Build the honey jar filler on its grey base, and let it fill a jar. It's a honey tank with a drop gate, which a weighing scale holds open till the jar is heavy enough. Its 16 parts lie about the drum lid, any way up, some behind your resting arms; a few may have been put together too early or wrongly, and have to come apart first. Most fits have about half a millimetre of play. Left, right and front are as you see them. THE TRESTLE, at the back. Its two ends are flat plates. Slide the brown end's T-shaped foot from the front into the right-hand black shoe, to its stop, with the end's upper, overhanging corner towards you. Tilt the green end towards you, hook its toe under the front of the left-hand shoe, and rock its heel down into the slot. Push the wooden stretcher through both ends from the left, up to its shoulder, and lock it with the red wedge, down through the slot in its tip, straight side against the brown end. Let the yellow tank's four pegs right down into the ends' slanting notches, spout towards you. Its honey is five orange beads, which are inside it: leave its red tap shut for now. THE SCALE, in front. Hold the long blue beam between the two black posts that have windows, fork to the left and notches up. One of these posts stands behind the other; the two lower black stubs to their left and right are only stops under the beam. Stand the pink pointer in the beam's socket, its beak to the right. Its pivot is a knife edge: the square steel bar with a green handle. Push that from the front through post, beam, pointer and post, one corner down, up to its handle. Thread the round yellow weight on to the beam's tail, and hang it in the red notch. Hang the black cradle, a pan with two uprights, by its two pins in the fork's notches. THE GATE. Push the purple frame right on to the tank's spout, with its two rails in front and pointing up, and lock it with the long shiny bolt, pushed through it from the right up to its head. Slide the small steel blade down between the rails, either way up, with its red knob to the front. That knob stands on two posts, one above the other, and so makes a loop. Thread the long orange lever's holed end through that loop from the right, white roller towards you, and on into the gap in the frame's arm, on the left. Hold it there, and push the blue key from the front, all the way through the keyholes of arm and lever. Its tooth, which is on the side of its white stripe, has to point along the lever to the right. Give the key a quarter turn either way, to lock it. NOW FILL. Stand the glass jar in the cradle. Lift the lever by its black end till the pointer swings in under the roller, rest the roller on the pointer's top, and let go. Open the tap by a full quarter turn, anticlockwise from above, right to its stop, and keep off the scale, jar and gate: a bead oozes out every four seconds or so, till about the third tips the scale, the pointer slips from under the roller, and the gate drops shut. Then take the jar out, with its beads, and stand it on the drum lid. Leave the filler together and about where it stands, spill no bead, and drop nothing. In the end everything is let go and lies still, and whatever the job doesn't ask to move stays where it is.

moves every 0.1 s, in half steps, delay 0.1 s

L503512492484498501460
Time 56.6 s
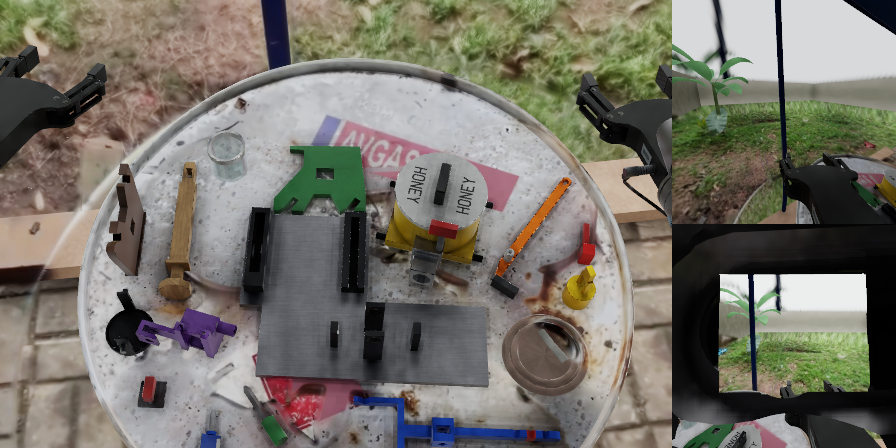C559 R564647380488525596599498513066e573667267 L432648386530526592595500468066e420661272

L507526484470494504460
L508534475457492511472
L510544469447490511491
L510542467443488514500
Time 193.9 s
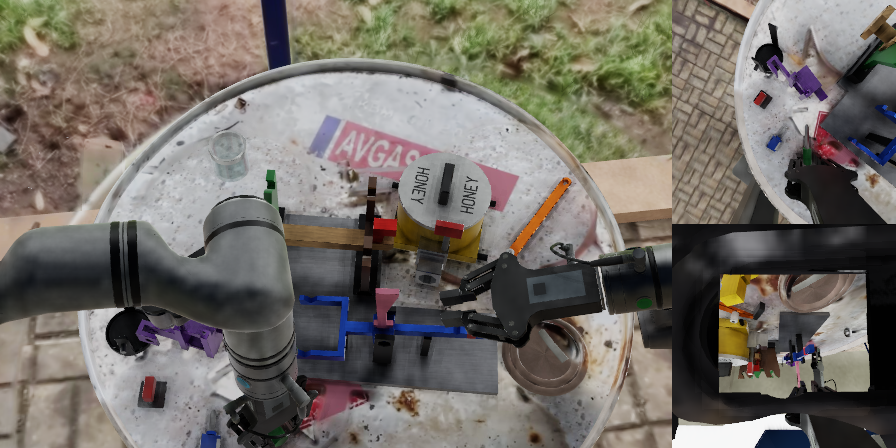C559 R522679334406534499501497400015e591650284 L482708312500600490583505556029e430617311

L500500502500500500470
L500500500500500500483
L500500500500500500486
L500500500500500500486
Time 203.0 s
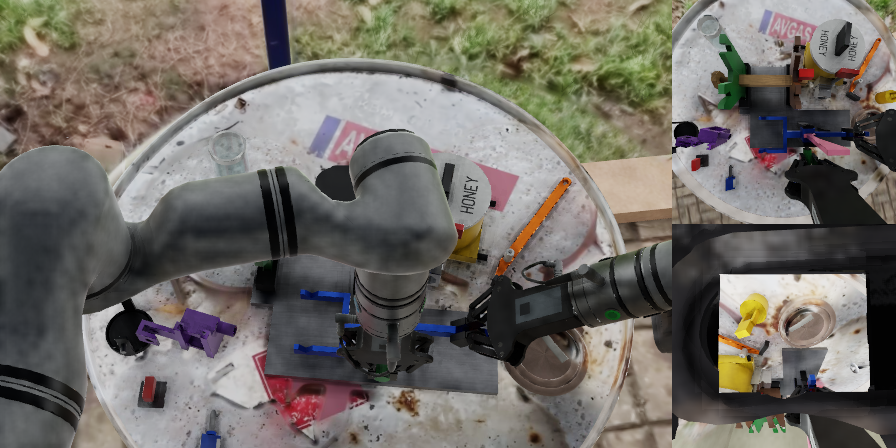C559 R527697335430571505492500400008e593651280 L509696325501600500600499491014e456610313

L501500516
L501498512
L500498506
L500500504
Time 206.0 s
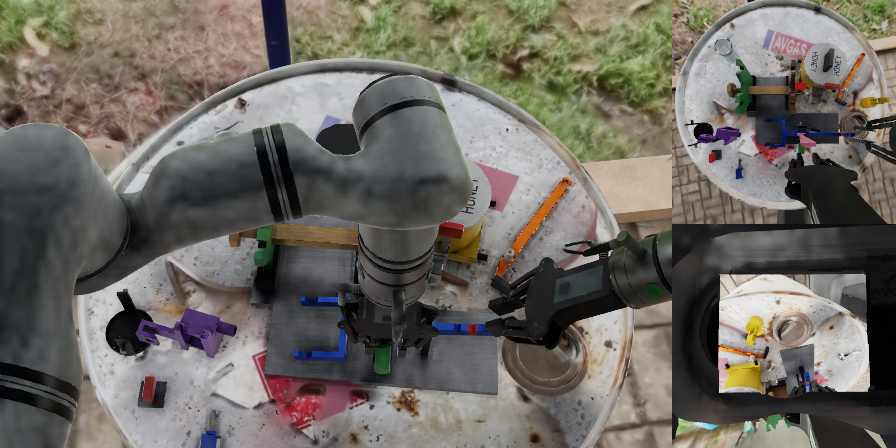C559 R539684337441580510466487407018e599642284 L509680327500600501600500491024e457602313

R577454549478564465500 L500464502
R581448553484562469500 L500488502
R579446553488566471500
R575444549490570471500
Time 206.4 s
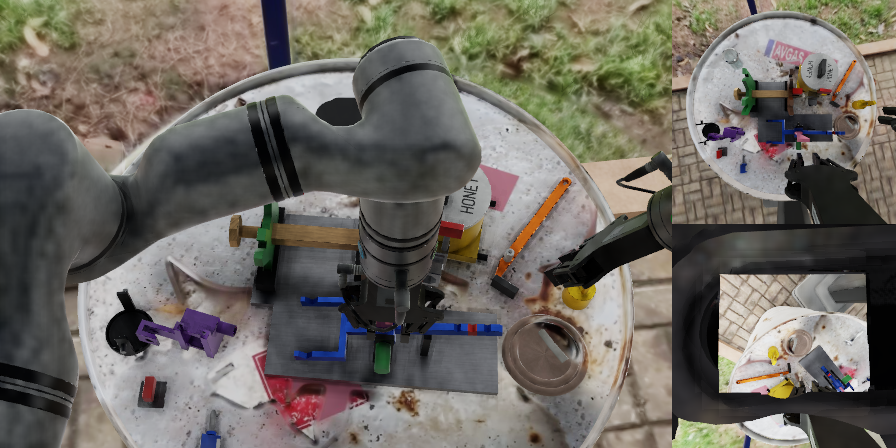C559 R554676345465592518427485434018e599631291 L509676327501600501600500491024e458598312

R555462539496564474500
R538482532501558476500
R515516521499534486500e491480511
R501536518500514494500e500496500
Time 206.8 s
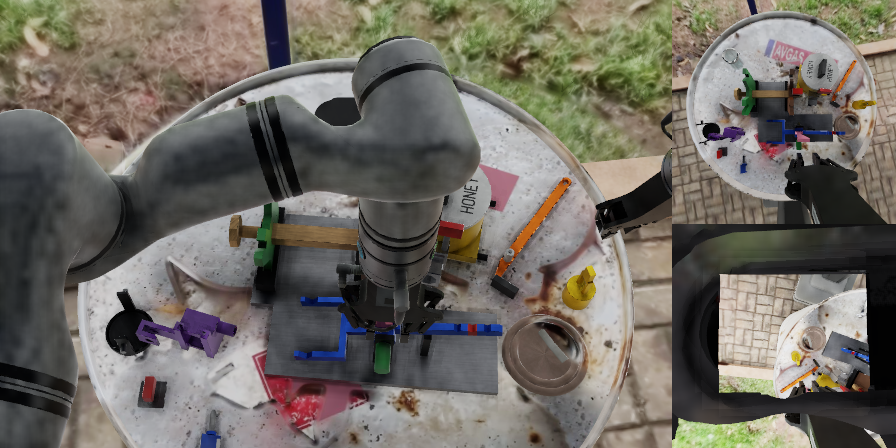C559 R564672353493597525403499475018e596622298 L509676327501600501600500491024e458598312

R503522510
R500508502
hold
hold
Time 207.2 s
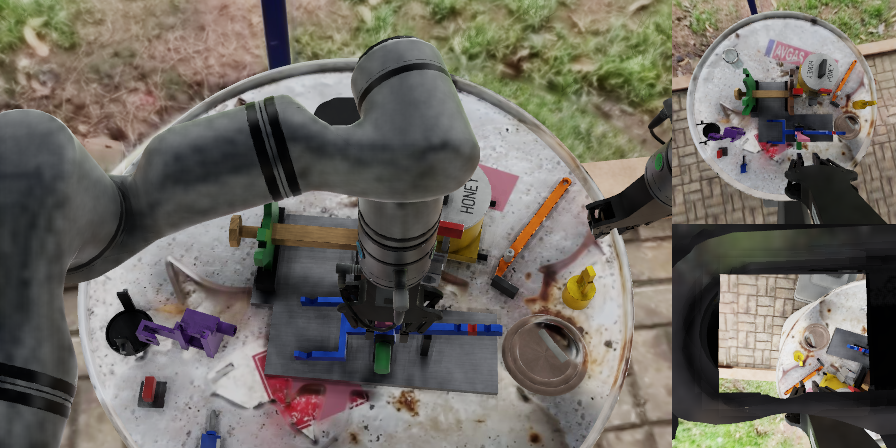C559 R564675355494597525402500478018e596622298 L509676327501600501600500491024e458598312

R500516496
R502532494
R503554488
R503568484
R501574486
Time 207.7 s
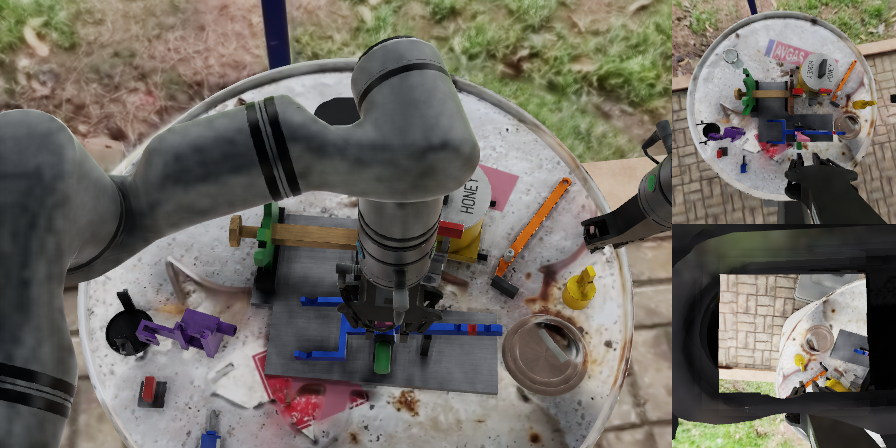C559 R565683353495597525402500478018e597626295 L509676327501600501600500491024e458598312

R500574494
R496558502
R496544506
R498522506
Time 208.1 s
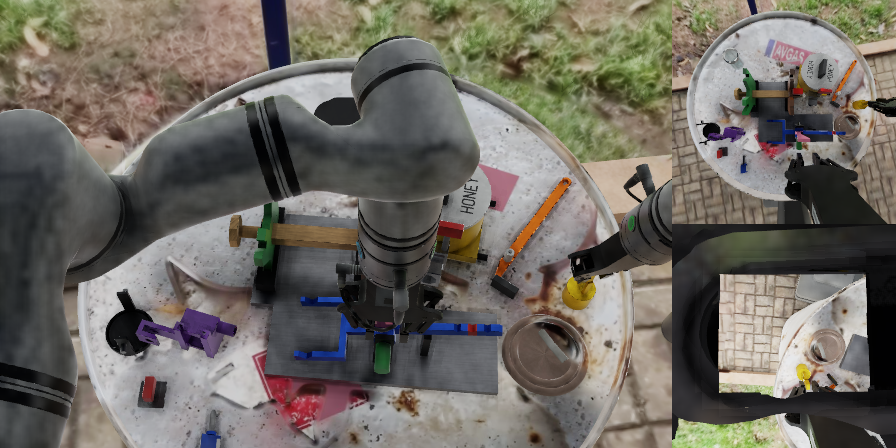C559 R565696353494597525402500478018e597634292 L509676327501600501600500491024e458598312

R498508500
hold
hold
R500502500500500500482
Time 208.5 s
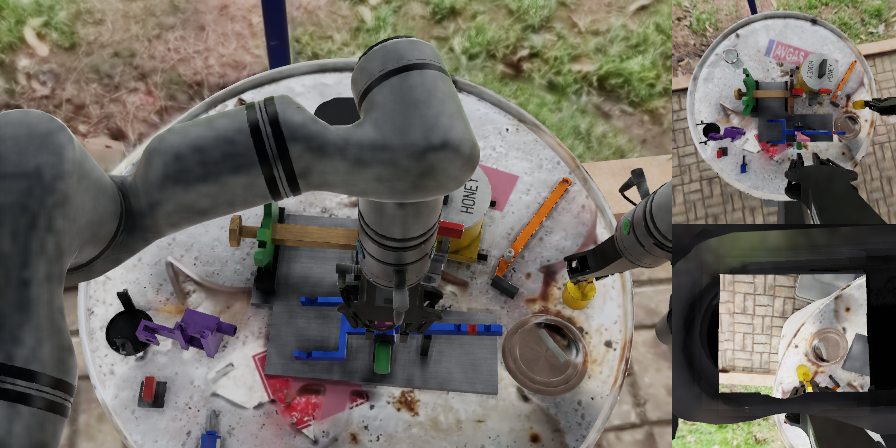C559 R565697353494597525402500478018e597635292 L509676327501600501600500491024e458598312

R500502500500500500482
R500500500500500500492
R500500498500500500493
R500500498500500500493
R500500500500500500493
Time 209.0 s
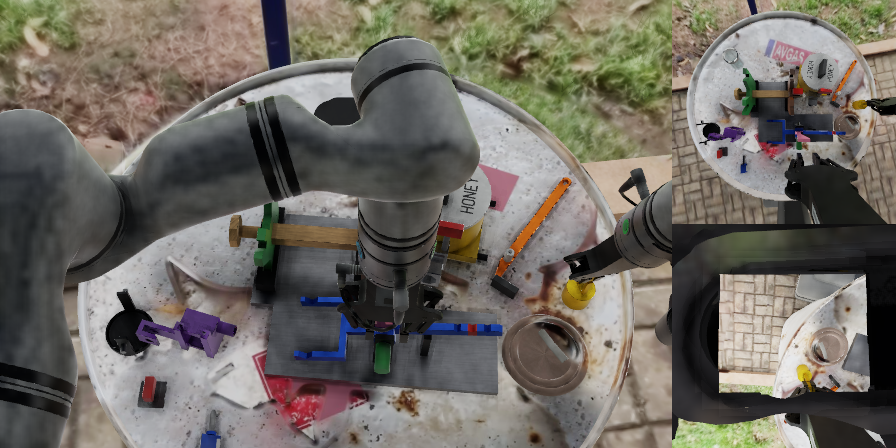C559 R565697353494597525402500478007e597634292 L509676327501600501600500491024e458598312

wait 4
R498480496 L498474504
R496460494 L496450506
R475452482502510494493 L486434525
R458456465501518490493 L472430538
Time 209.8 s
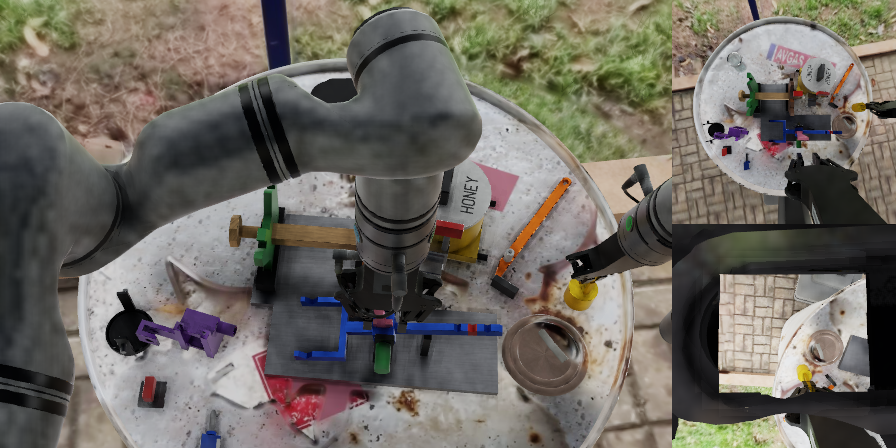C559 R563692350498597524401502484007e594633294 L507668329501600501600500490024e457595312

R435468446501520488493 L459456557
R428476436503526484493 L454484565
R422484439503526486493 L457514553
R427486450505528488493e416474541 L468530536
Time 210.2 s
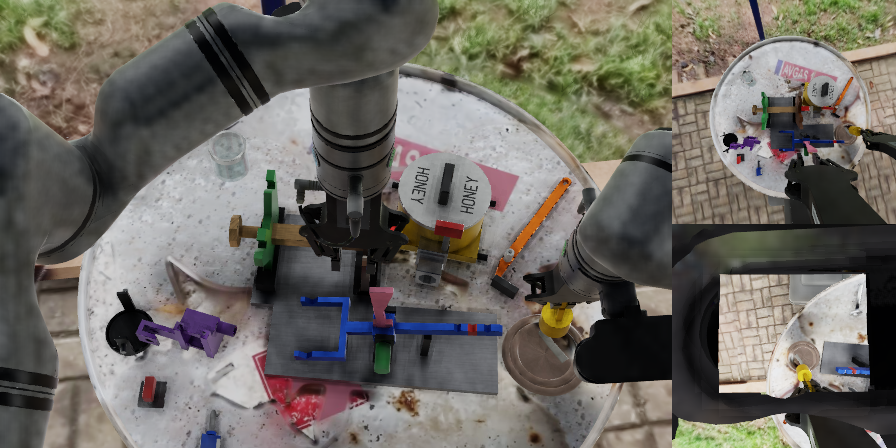C559 R550687338512596524401511505007e583631301 L499663340501600501600500491024e455592311

R438492472505528492493e432464532 L487522517
R449494491506524496493 L496508506
R472498498502514498493
R488500499
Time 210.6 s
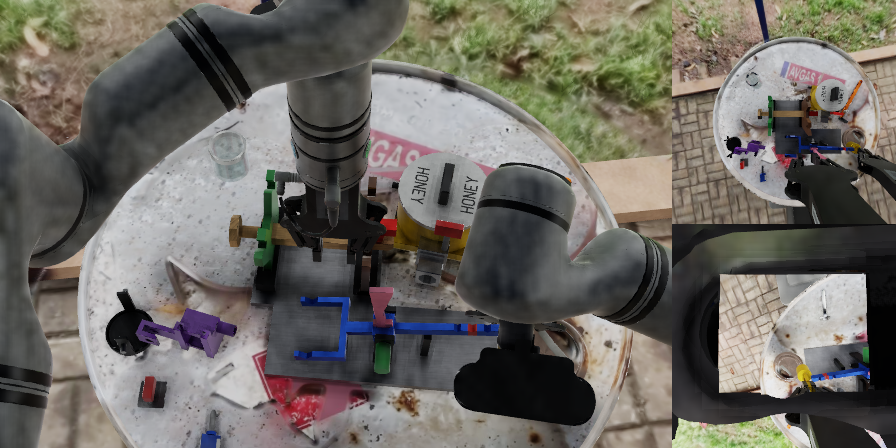C559 R540686334520595523404515523007e571628305 L497666342501600501600500492024e454593312

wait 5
R502498502
hold
R498500502
R494500502e512468507
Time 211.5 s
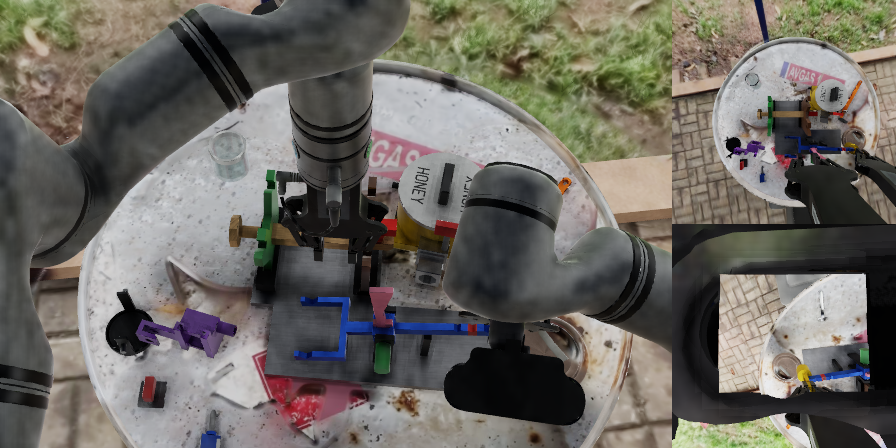C559 R540686334521595523404515523007e570627306 L497666342501600501600499491024e454593312

R492500500e515460509
R494496504
R496498504
R498500502
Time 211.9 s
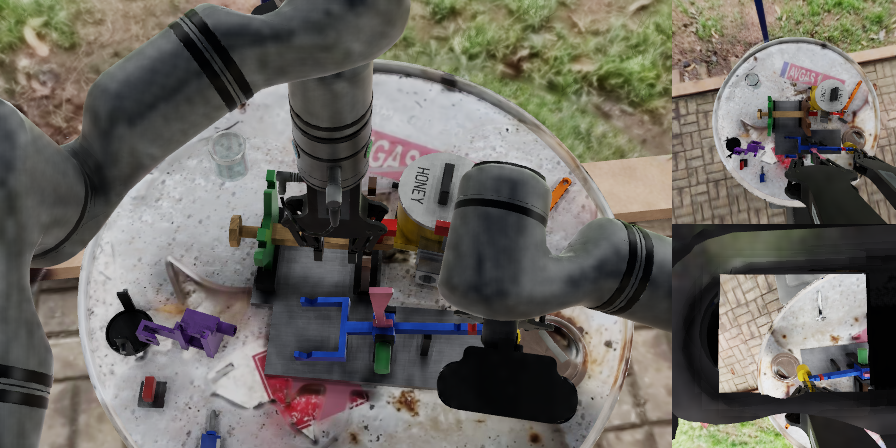C559 R539686334521595524404515523007e571623307 L497666342501600501600499491024e454593312

R498500502e514468505
R496500504e514462505
R496496506500490502493
R494500502498480502493
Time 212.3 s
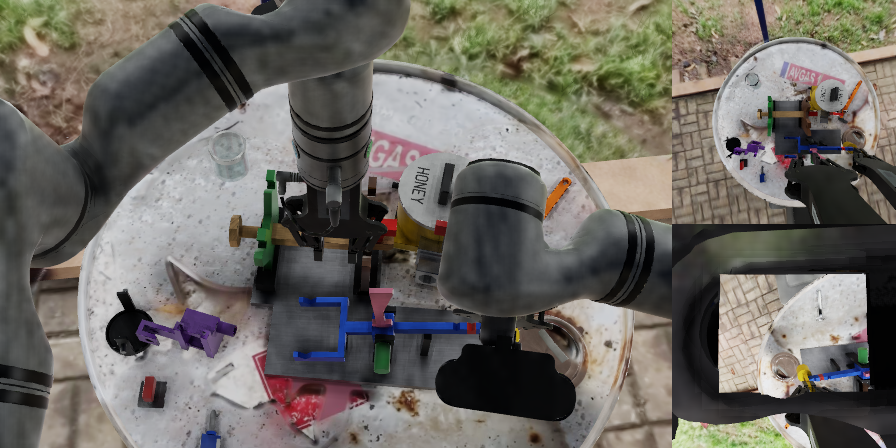C559 R539686335520595524403516520007e572618308 L497666342501600501600499491024e454593312

R492502499496478502493
R488502499496480502493e514480499
R488502499498490502493e510480501
R488498503
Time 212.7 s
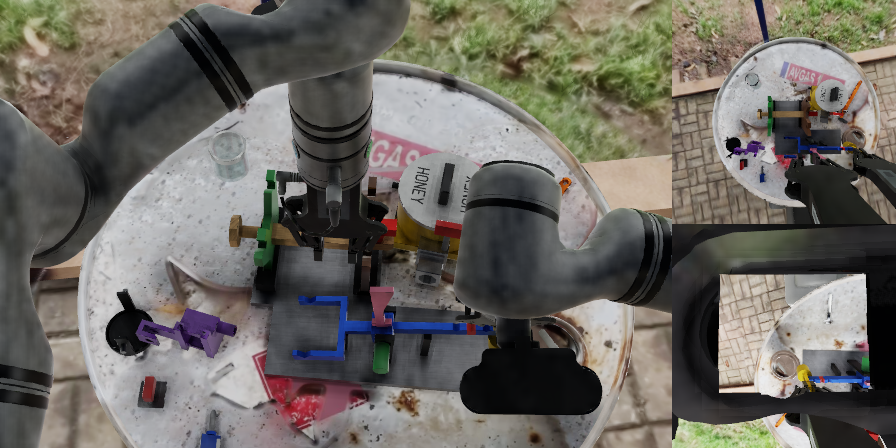C559 R539687335518595524402517508007e574617308 L497666342501600501600499491024e454593312

R490500501
R490500501
R490500501
R490502501
R490502501
R490500501
R490500501
R490500501
R490500501
R490500499
R490500499
R494500498500502504493
R496500498500504504493
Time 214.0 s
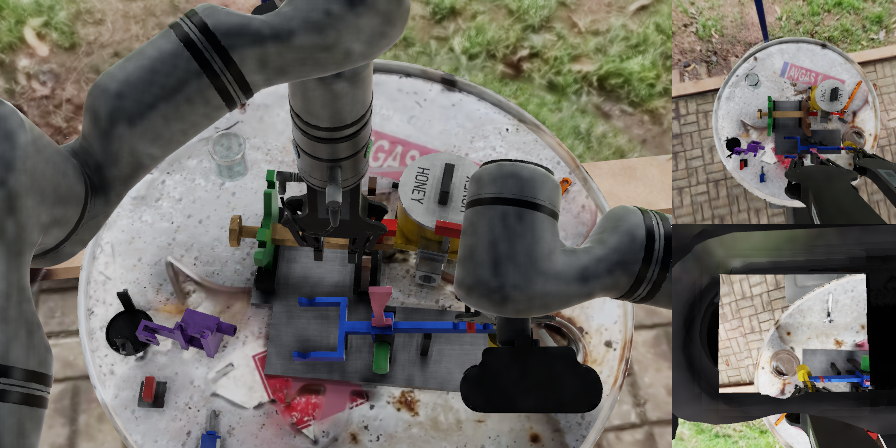C559 R539686335518595524402516509007e574616308 L497666342501600501600499491024e454593312

R498500498502508502493
R502500498502512502493
R506498498502510502493e502486502
R508498498502512500493e504482502
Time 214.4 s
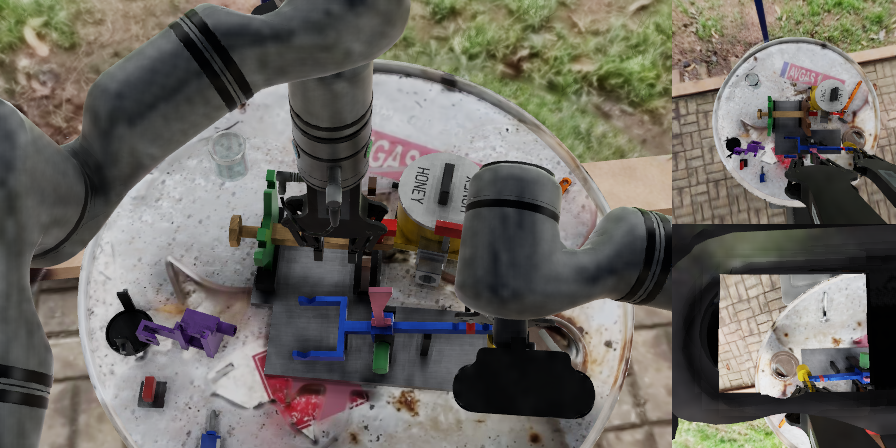C559 R539687334518595524402514516007e575615308 L497666342501600501600499491024e454593312

R510496499502510498493
R510498499500508498493
R510498499
R508498500
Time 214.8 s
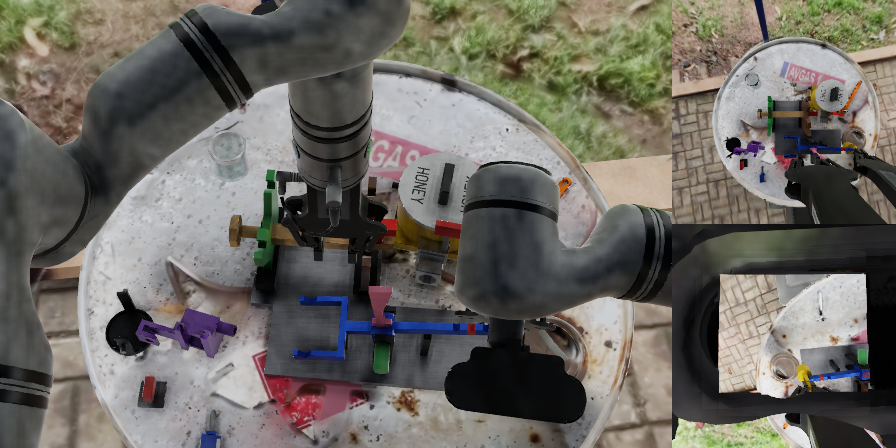C559 R539686334519595523403514521007e575614308 L497666342501600501600499491024e454593312

R508498500
R508498500
R508500500
R506500500
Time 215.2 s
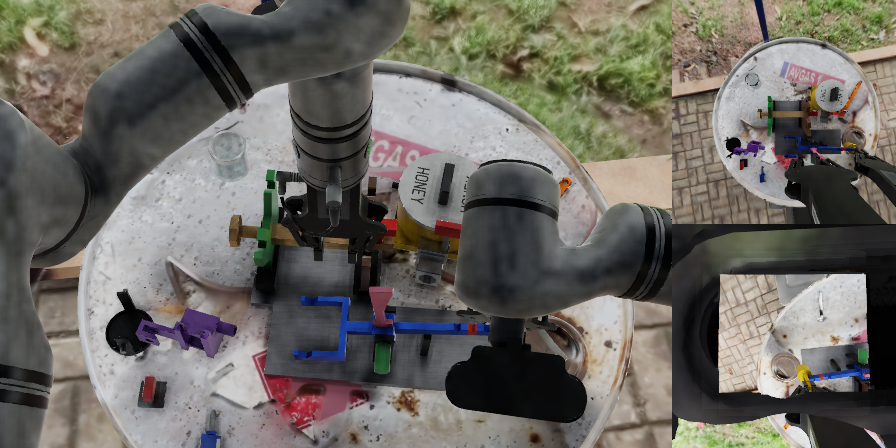C559 R539686334519595523403514522007e575613308 L497666342501600501600499491024e454593312

hold
hold
hold
hold
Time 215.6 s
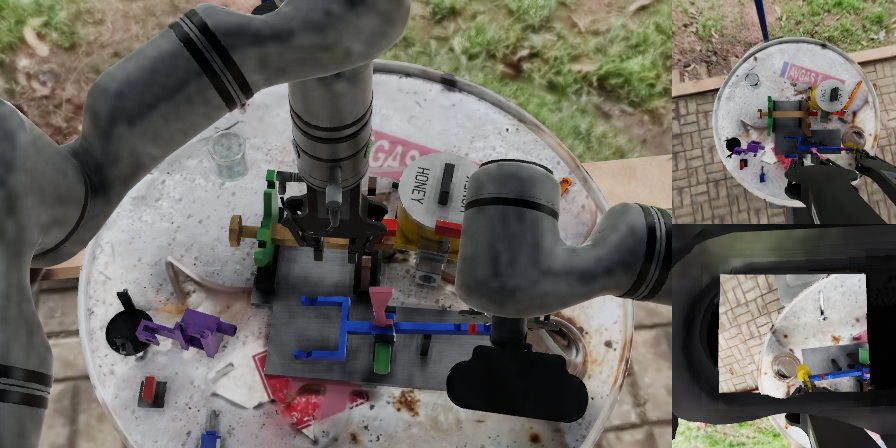C559 R540686334520595523404515522007e575613308 L497666342501600501600499491024e454593312

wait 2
R502500500500496500493
R498500500
R492500500
R490502501
R492502500
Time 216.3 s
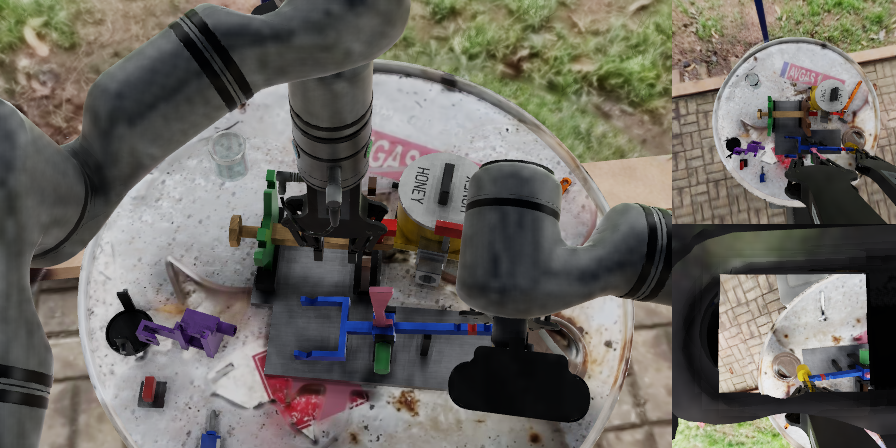C559 R539686334519595523403515521007e575613308 L497666342501600501600499491024e454593312

R494500504e498486502
R496500506e500484502
R496498506
R496498504
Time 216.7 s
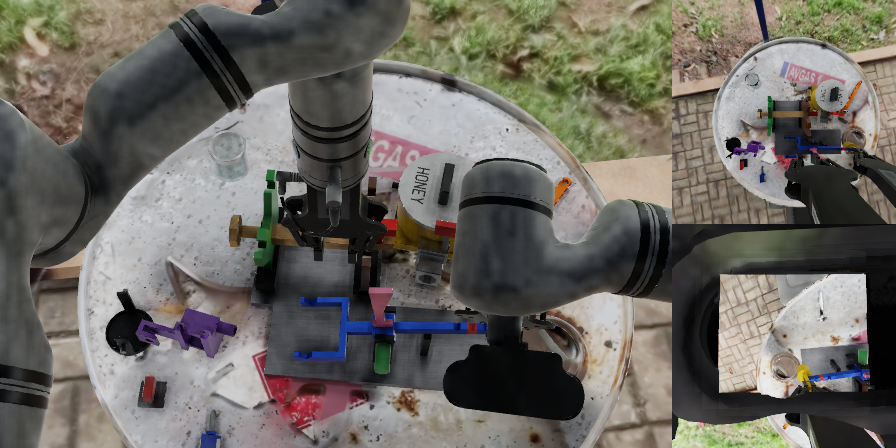C559 R539686335520595523403515521007e575612308 L497666342501600501600499491024e454593312

R496500502500490502493
R494500500498482502493
R492502500496480500493
R488502501496478500493
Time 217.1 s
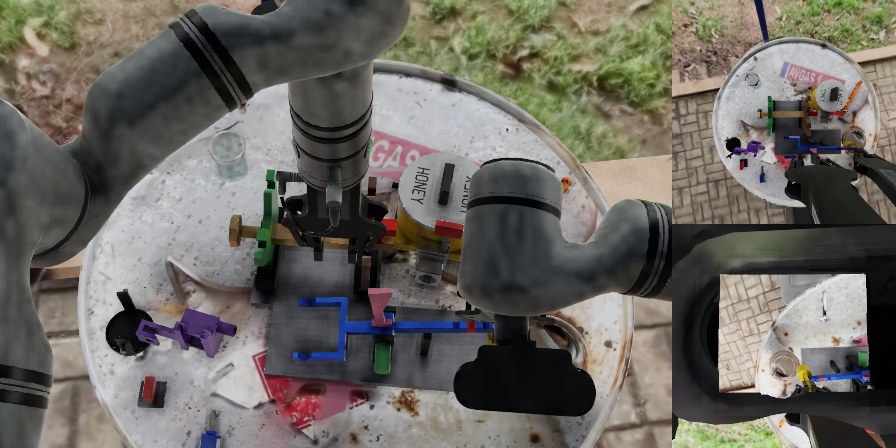C559 R539686335518596524402515511007e576611308 L497666342501600501600499491024e454593312

R488502501498488502493
R488500501
R490500499
R490500499
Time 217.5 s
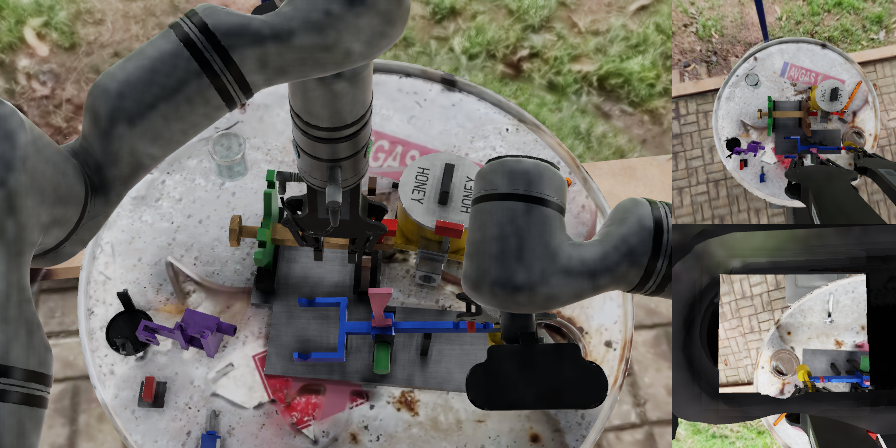C559 R539687335517596524402516507007e576611308 L497666342501600501600499491024e454593312

R490500501
R490500501
R490500501
R490502501
R490500501
R492500500
R492500500
R490500501
R490500501
R494500500502502502493
R496500498502504502493
R498500498502506502493
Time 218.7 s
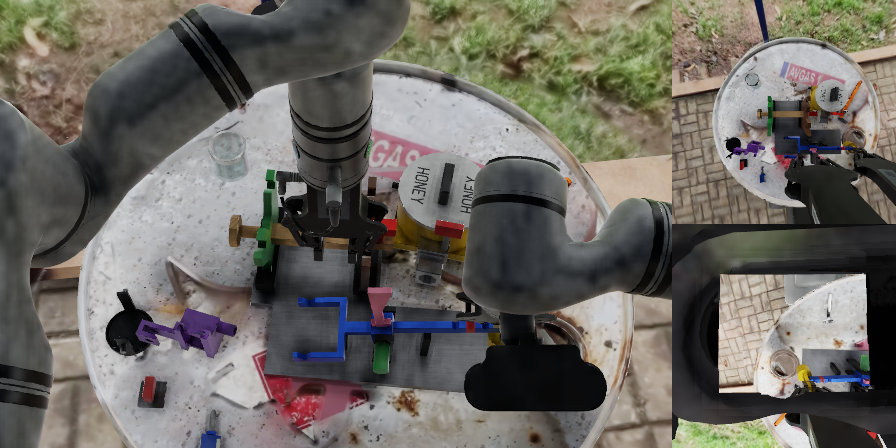C559 R539686335517596524402515508007e576611308 L497666342501600501600499491024e454593312

R502500498502510502493
R506500498502512500493
R508498498502512500493
R510498497502510498493
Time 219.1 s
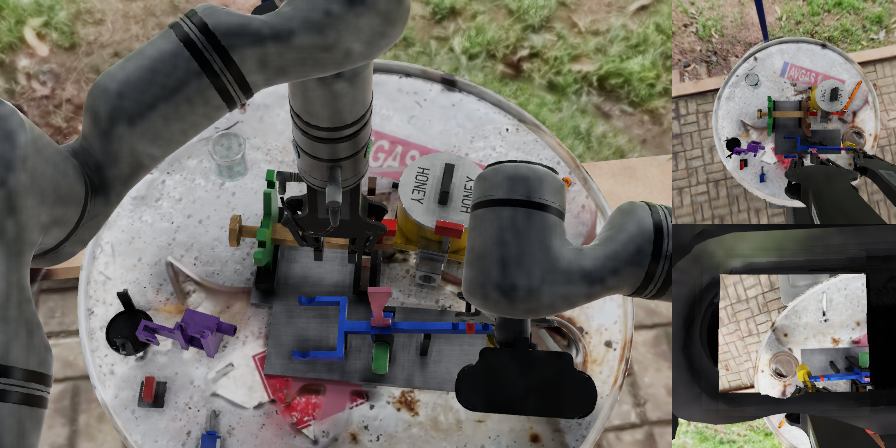C559 R539686334517596524402513517007e576611308 L497666342501600501600499491024e454593312

R512498499502508498493
R510498499
R510498499
R510500501
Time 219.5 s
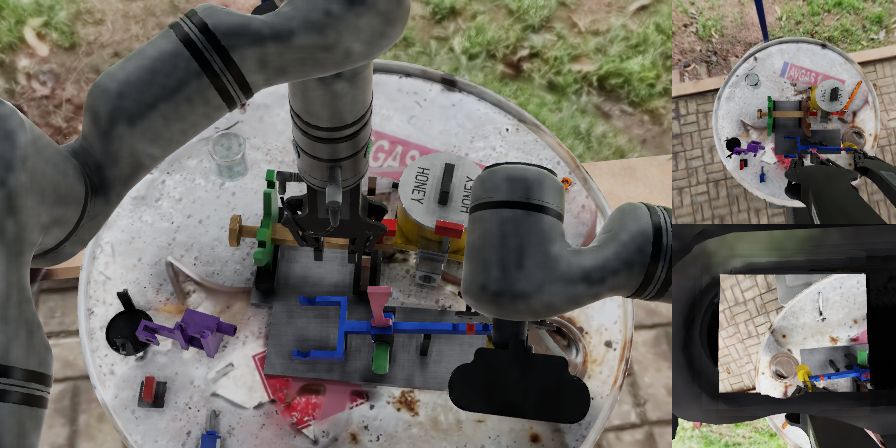C559 R539686334517595524403513520007e576612308 L497666342501600501600499491024e454593312

R510500501
R510500501
R508500500
R506500500
hold
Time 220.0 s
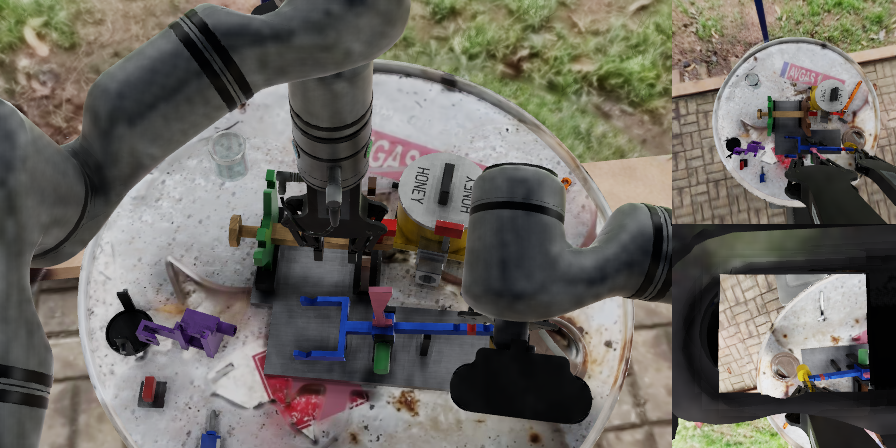C559 R540686334518595524403514520007e576612308 L497666342501600501600499491024e454593312

hold
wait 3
R500498500498500498493
R502498500498498498493
R496500498
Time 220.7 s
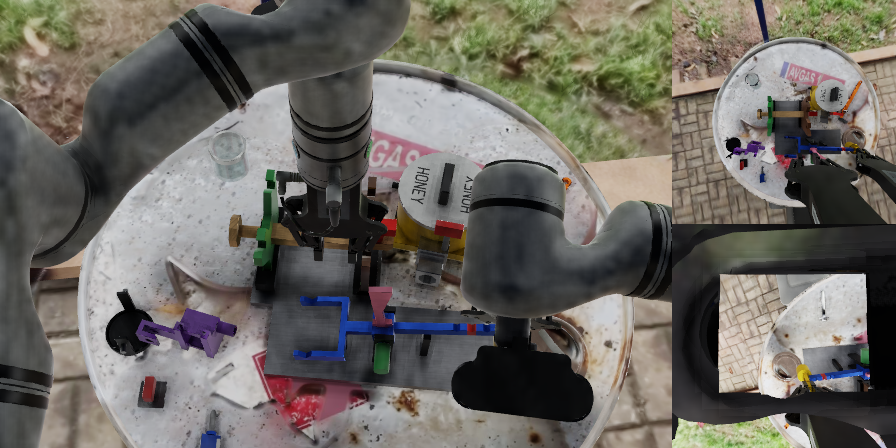C559 R540686334519595524403515520007e576611308 L497666342501600501600499491024e454593312

R490502499
R490502501
R492500500
R496500502
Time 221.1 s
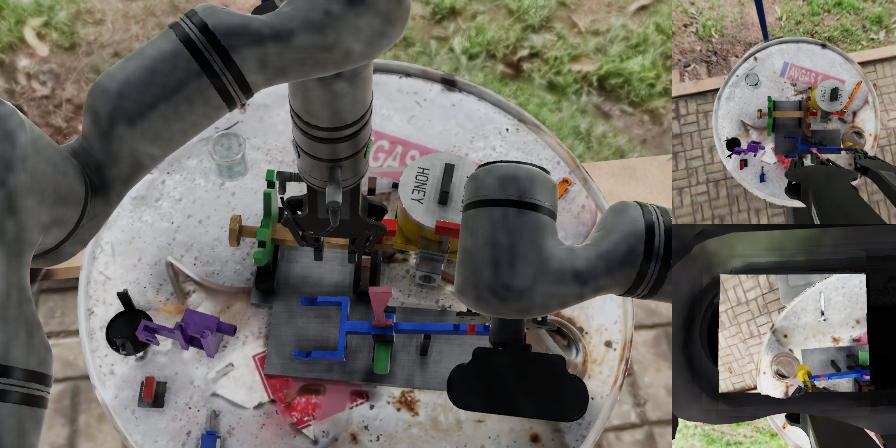C559 R539686334519595523403515519007e575612308 L497666342501600501600499491024e454593312

R496500504
R496500506
R496500506
R496500502498490500493
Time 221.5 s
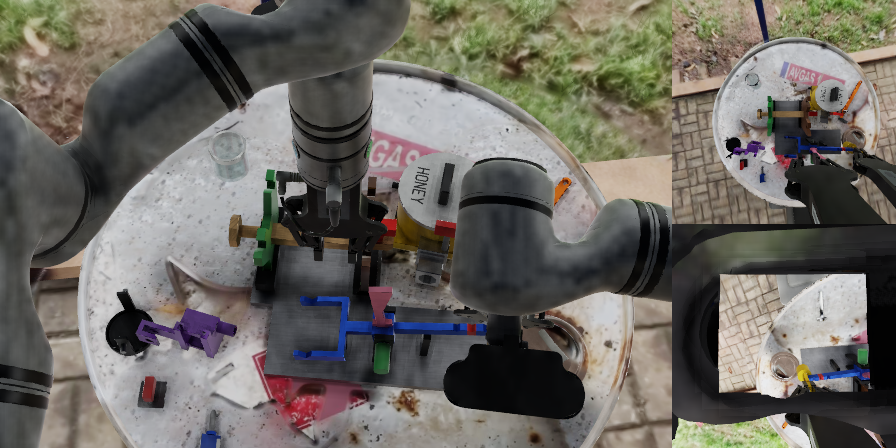C559 R539687335519595523403515520007e574612308 L497666342501600501600499491024e454593312

R496500500496482500493
R494500500496480500493
R492500500496480500493
R494500500498488502493
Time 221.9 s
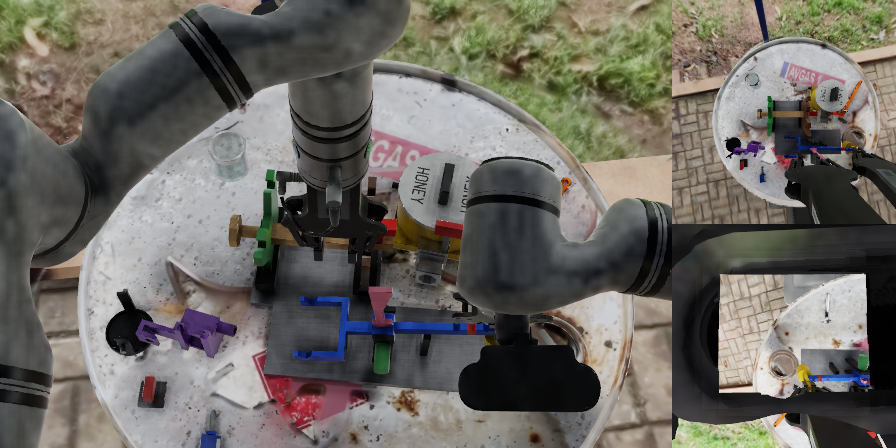C559 R537687335516596524401515505007e576611308 L497666342501600501600499491024e454593312

hold
hold
hold
hold
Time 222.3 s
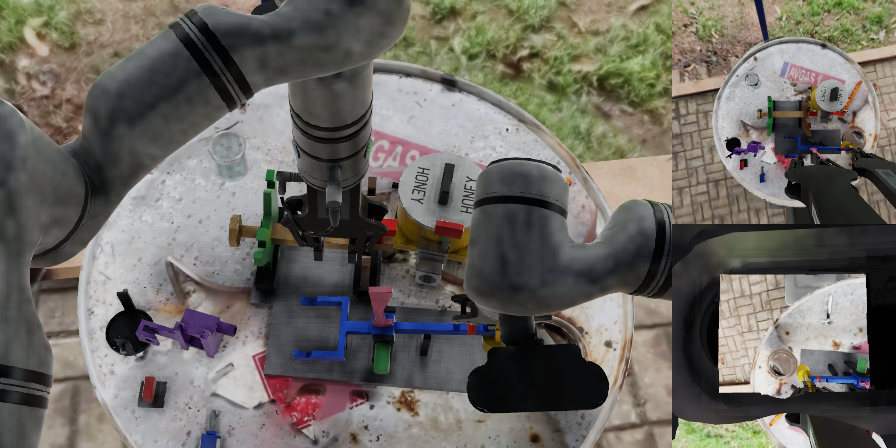C559 R537687335515596524401515503007e576611308 L497666342501600501600499491024e454593312

hold
hold
R492500500
R486502501
R478502501
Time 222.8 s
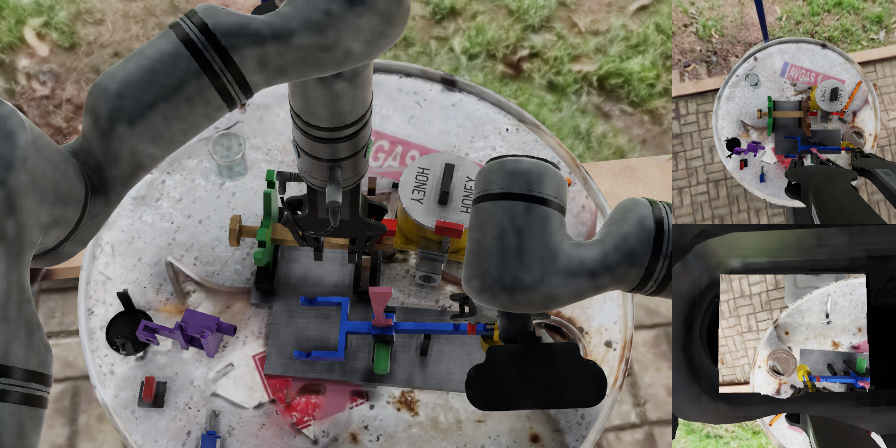C559 R536687335515596524401514503007e575611308 L497666342501600501600499491024e454593312

R476504501
R476504501
R476506501
R486512501502500502493
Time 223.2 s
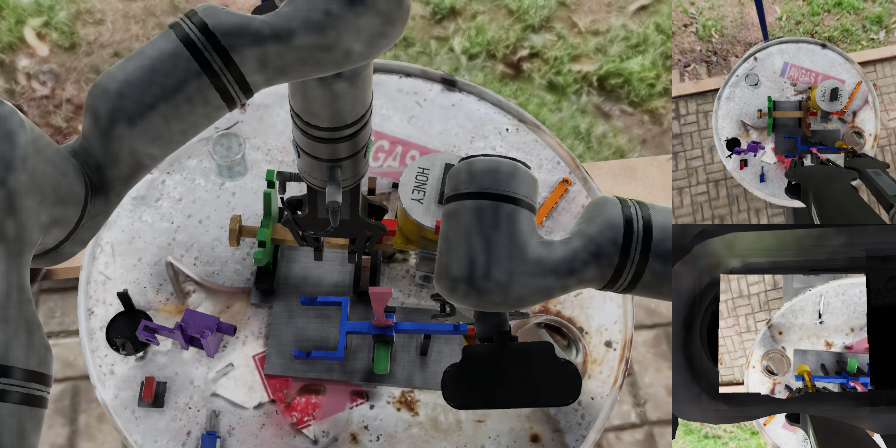C559 R531687335515596523401514504007e572612308 L497666342501600501600499491024e454593312

R498516500502500504493
R506518500500500508493
R506516500501502512493
R506514500501502512493
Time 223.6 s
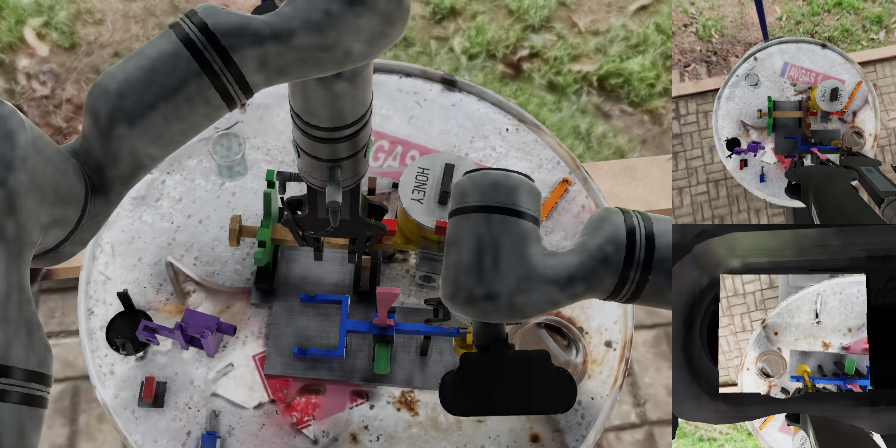C559 R531691335509597524400508504007e575614308 L497666342501600501600499491024e454593312

R506514500501502512493
R506512502501500510493
R504510502501500510493
R502506500
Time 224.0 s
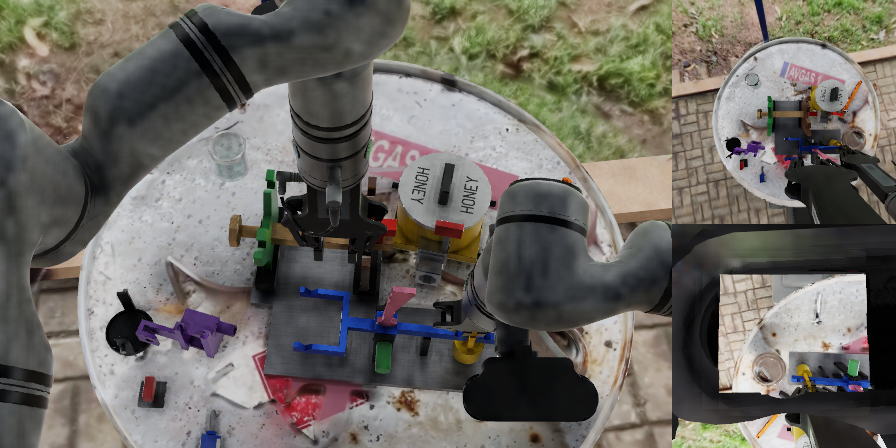C559 R532693335502597525400501504007e581617306 L497666342501600501600499491024e454593312

hold
hold
hold
R498500500500500500514
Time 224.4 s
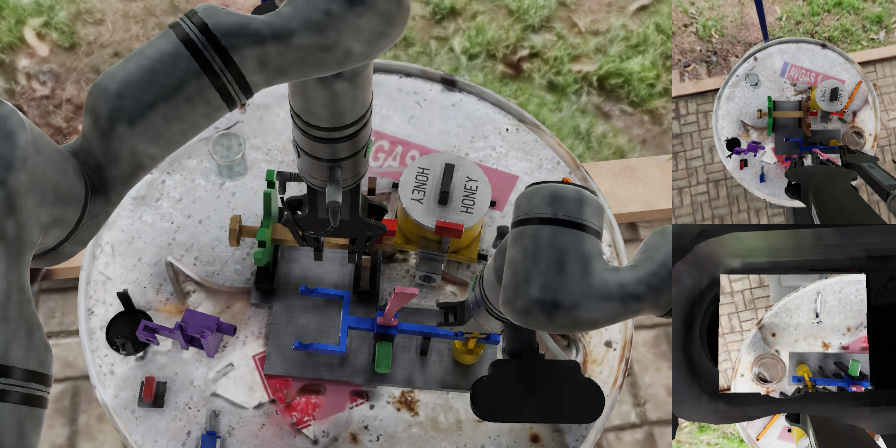C559 R532693335501597525400500504007e583617305 L497666342501600501600499491024e454593312

R498500500500500500511
R500500500500500500508
hold
hold
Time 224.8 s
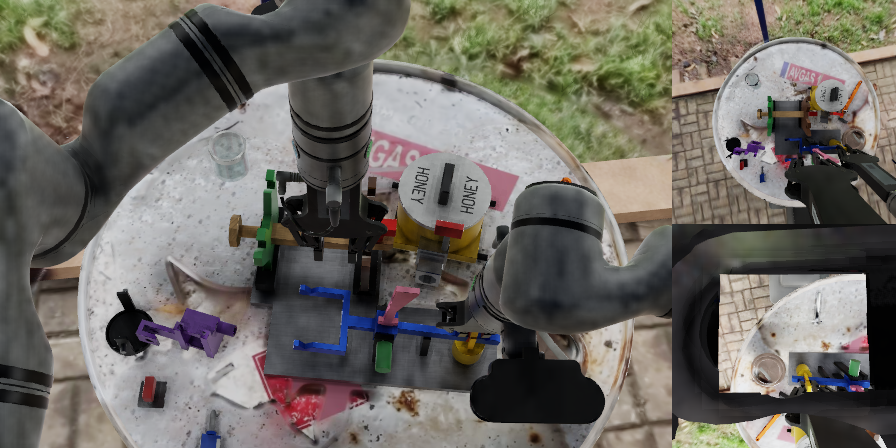C559 R532693335501597525400500504017e583617305 L497666342501600501600499491024e453593312

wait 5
R500480494 L476506497498516500495
R499460488 L451510493498532500495
R499450488 L423514491500544500500
R501450488 L409516488500554500500
R502470494 L395520488500558500500
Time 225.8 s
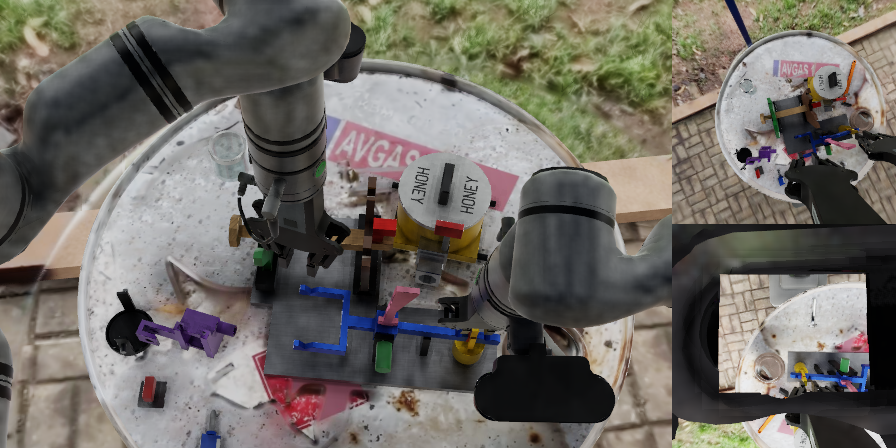C559 R532684333501597525400499504017e582613306 L484669340500600501590500457020e439596312

R502492498 L389522489500562500500
L385522487500564500500
L385520485500564500500
L387522485498562502500e413526457
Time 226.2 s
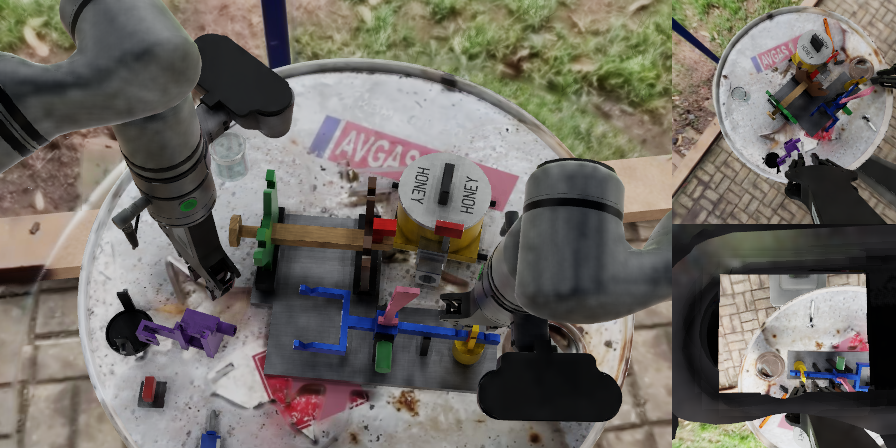C559 R532683333500597525400499504017e582611306 L461673337500600501556500417020e420599306

L387522485498562502500e421528455
L397528484498554502500
L407532486500544502500
L445538491500528500500
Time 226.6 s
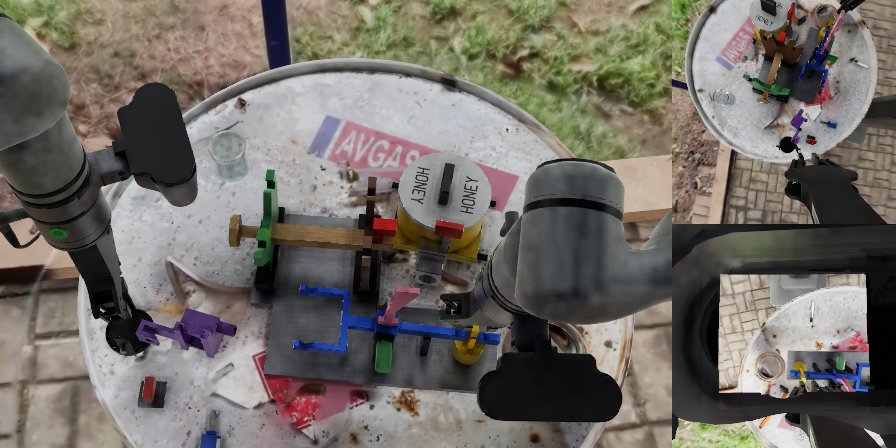C559 R532683333501597525400500504017e582611306 L441679334500600500515500401020e406603299

L470544496500510500500
L492528499
L496510496
hold
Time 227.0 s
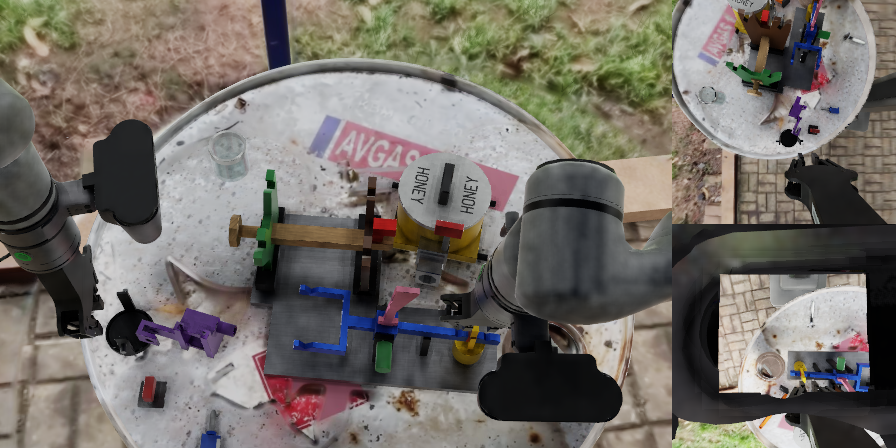C559 R532683333501597525400500504017e582611306 L437684334500600500511500401020e402606295

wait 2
L504512502
L508522501
L512536499
L514546501
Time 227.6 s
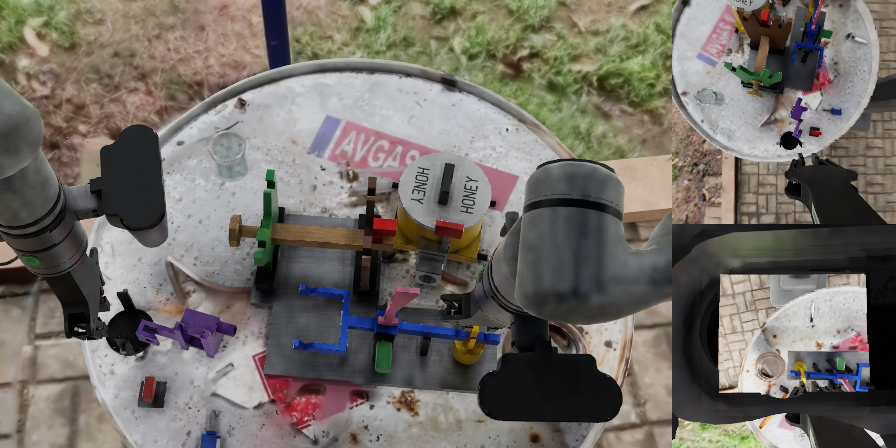C559 R532683333501597525400500504017e582611306 L439688334500600501511501401020e403608296

L510552501
L506552500
L502542498
L500532498
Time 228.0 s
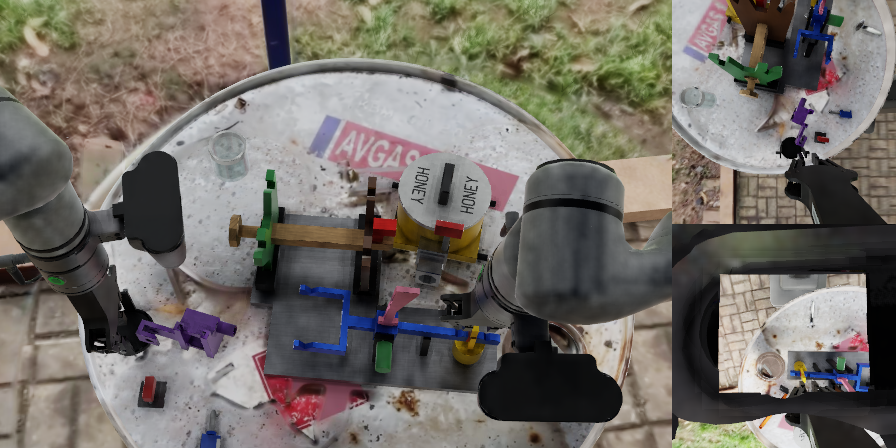C559 R532683333501597525400500504017e582611306 L441698335500600500510500401020e404613296

L498516500
L498506498
hold
hold
